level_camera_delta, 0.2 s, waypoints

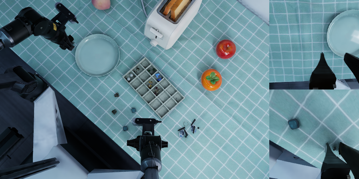R 39 1017 -17, 0 100 -1, 100 0 -4, 25. L -258 908 364, 16 97 16, 72 0 -69, 48. Camera 1030, -1 98 19, 100 1 0

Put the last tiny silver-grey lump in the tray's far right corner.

R500501499499499500475 L500500500500500500501
